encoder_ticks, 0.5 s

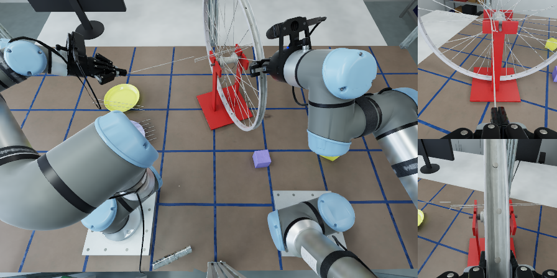R joints 106 -126 118 -135 -87 -3, 358 -116 491, 72 26 -64, 35 -94 0, 24. L joints -46 -76 -109 -115 39 127, 448 332 363, 29 -78 -55, -93 -36 1, 4. Camera -114 24 942, 46 0 -89, 0 -100 0
3260,614,3392,516,1059,2014,24,1529,1185,802,742,2492,3487,4

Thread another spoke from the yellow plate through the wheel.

3260,614,3392,516,1059,2014,0,1464,1194,779,832,2463,3395,0
